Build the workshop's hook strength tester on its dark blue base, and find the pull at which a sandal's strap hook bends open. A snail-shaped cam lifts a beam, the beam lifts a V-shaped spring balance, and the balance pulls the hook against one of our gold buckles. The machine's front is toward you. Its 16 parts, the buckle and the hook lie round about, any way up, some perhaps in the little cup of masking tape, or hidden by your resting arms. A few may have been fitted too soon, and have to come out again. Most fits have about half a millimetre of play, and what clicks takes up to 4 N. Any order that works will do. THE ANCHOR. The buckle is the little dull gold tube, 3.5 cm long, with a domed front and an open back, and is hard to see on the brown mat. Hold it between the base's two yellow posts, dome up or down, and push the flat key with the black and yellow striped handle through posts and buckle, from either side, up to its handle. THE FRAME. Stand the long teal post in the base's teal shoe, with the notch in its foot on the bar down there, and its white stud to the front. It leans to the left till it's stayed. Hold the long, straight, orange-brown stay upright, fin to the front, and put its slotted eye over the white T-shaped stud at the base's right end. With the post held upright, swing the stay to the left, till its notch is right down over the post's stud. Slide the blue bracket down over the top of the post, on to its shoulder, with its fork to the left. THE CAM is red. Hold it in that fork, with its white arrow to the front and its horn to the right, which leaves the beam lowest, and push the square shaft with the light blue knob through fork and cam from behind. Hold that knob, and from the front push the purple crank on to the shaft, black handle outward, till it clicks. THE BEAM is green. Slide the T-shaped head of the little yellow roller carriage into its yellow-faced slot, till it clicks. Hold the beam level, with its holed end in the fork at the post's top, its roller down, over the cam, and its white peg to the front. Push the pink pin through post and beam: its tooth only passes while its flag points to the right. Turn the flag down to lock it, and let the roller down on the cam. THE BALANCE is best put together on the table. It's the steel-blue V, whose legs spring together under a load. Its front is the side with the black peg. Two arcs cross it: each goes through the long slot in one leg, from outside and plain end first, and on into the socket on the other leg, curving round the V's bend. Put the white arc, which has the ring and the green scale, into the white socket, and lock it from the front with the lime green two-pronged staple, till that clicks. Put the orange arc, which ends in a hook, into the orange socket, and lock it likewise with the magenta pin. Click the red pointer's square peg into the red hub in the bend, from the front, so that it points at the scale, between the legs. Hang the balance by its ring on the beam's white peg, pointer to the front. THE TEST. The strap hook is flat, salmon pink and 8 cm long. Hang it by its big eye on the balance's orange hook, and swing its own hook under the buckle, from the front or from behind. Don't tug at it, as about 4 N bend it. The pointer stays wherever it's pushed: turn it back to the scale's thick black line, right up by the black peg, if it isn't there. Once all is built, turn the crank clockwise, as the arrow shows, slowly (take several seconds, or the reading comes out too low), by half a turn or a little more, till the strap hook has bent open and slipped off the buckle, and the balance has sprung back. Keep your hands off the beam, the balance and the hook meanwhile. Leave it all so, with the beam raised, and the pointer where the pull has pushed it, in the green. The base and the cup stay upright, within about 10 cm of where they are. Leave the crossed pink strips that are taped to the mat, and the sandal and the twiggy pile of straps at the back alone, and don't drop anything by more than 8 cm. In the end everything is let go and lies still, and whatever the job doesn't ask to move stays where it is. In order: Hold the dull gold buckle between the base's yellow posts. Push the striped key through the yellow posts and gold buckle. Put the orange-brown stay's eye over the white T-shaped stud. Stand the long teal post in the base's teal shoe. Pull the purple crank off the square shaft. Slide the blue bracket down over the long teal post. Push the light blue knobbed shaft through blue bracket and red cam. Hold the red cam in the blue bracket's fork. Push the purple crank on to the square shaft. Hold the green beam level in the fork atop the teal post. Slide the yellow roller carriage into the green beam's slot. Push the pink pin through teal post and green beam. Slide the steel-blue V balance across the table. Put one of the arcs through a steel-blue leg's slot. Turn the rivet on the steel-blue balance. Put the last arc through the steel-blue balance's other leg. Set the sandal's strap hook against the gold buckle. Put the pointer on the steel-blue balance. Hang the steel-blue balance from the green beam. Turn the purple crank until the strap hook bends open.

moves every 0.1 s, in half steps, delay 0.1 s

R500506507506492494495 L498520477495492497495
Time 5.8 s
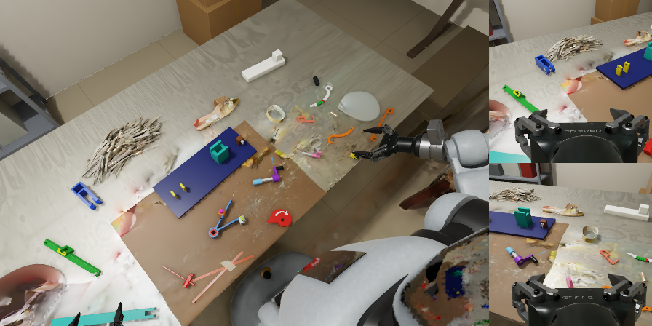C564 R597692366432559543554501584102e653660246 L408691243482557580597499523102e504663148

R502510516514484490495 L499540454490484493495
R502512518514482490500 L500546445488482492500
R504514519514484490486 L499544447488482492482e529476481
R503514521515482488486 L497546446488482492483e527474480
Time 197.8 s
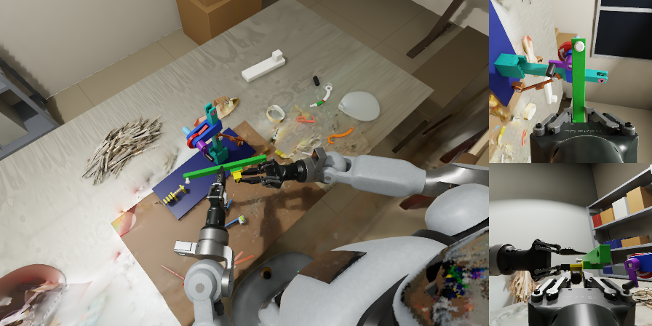C564 R497672324403484483480518596020e650657309 L486668330506514599487402515020e493676166

R499500509
R499500509
R499500509
R501500510
R501498510
R500500507
R500500507
R500500507
R500498507
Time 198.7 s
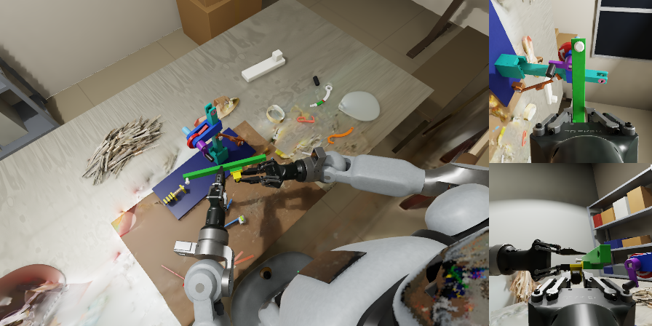C564 R497672324403484482480518596020e650657309 L486668331506514599487402515020e493676166

R500498504
hold
hold
hold
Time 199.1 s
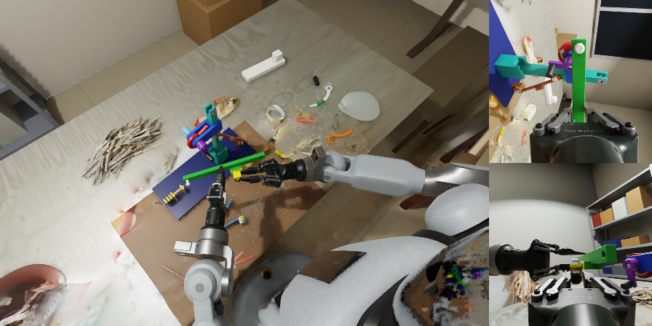C564 R496672325403484483480518596020e650657309 L486668331506514599487402515020e493676166

hold
hold
hold
R502498497502490501490
R504498493501482503490
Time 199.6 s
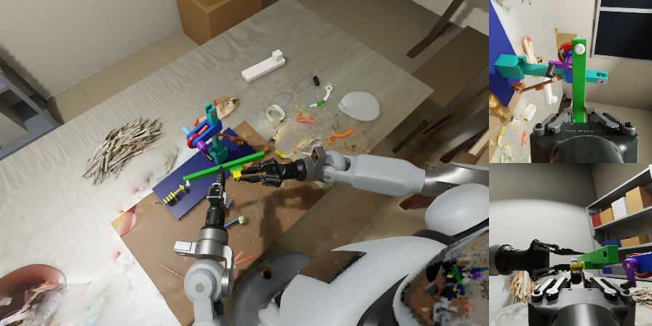C564 R497672325403484482479518596020e650657309 L486668331506514599487402514020e493676166

R502502494501488503490
R499504494
R500502493
R500502493
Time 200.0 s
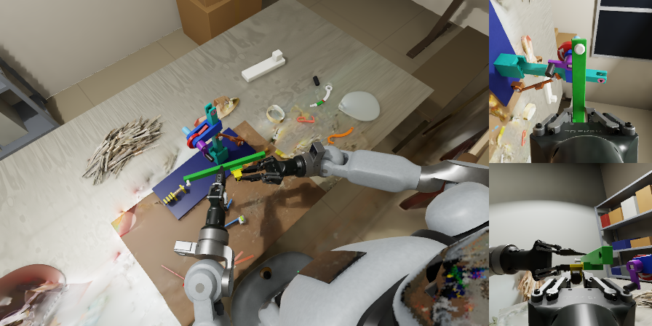C564 R497672325404483476474517595020e648658311 L486668330506514599487402514020e493676166

R500502493
R502502494
R502502494
R502500494
R500500496
R500500496
R500500496
hold
R502500497500496500490
R504500498499494502490
R502502504
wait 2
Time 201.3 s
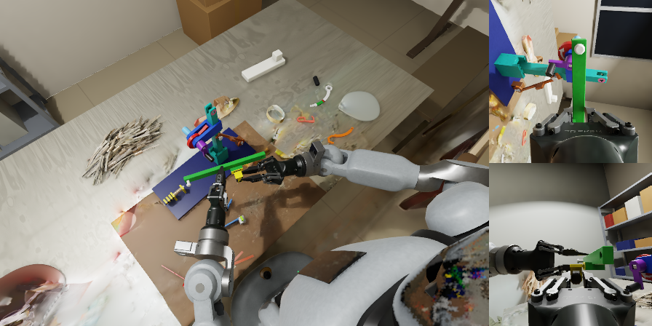C564 R498672324405482474471517594020e647658311 L486668330506514599487402515020e493676166

hold
R498502503
R498502506
R497502508
R497502508
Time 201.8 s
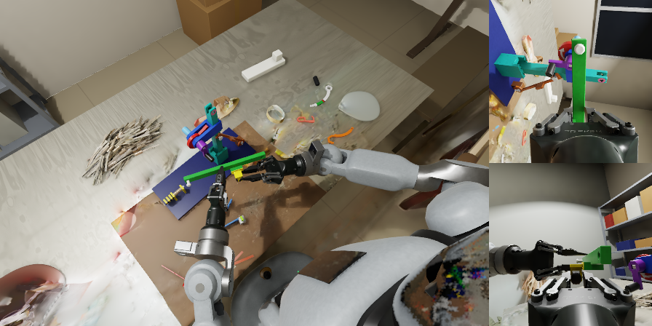C564 R497672325405482474471517594020e647658311 L486668330506514599487402515020e493676166

R498502506
R500500504
hold
hold
